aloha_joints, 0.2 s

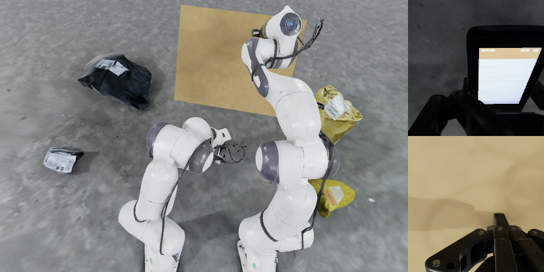R joints 2 11 -1 -85 3 147 -5, 794 -192 567, 77 4 -64, -6 100 0, 0. L joints -28 28 0 -138 -12 190 6, 528 -25 19, 37 -16 -91, 39 92 -1, 74. Camera -156 32 1220, 53 2 -85, 4 -100 1
[-0.481, 0.486, -0.003, -2.406, -0.208, 3.312, 0.109, 0.84, 0.039, 0.198, -0.014, -1.491, 0.059, 2.562, -0.088, 0.00]

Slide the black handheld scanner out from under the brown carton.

[-0.517, 0.356, -0.016, -2.602, -0.215, 3.384, 0.116, 0.39, 0.028, 0.236, -0.011, -1.443, 0.079, 2.553, -0.114, 0.00]
